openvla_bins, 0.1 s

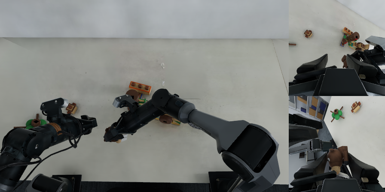R -106 129 688, -76 51 41, 41 -12 91, 55. L -190 87 653, 32 -7 95, 92 -21 -33, 55. Camera 849, 0 -42 -91

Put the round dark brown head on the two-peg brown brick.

128 128 128 128 128 128 36 125 131 128 118 134 98 142
